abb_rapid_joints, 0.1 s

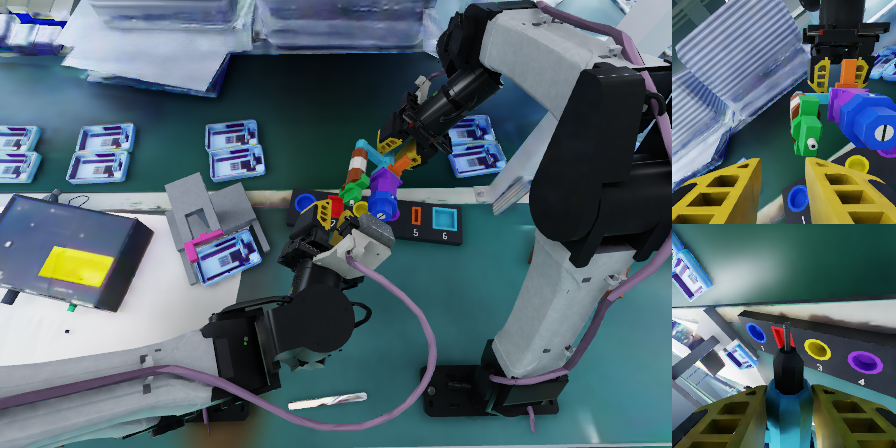R joints 5 119 97 -74 -38 18, 364 -97 115, -14 61 -78, -32 -78 -54, 26. L joints -73 69 20 34 -59 21, 220 -2 185, 97 -23 -13, -26 -80 -54, 26. Camera 22 2 590, 41 -1 -91, -2 -100 0
T_ROB_R: MoveAbsJ [4.9,119.4,97.1,-74.5,-38.1,18.5], vmax, fine, tool0;
T_ROB_R: g_MoveTo 25.9;
T_ROB_L: MoveAbsJ [-72.9,69.0,20.3,34.0,-58.8,20.6], vmax, fine, tool0;
T_ROB_L: g_MoveTo 26.3;

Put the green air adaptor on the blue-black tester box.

T_ROB_R: MoveAbsJ [4.9,118.6,96.8,-74.2,-37.8,18.3], vmax, fine, tool0;
T_ROB_R: g_MoveTo 6.7;
T_ROB_L: MoveAbsJ [-72.4,71.8,19.1,45.2,-54.2,26.7], vmax, fine, tool0;
T_ROB_L: g_MoveTo 26.0;
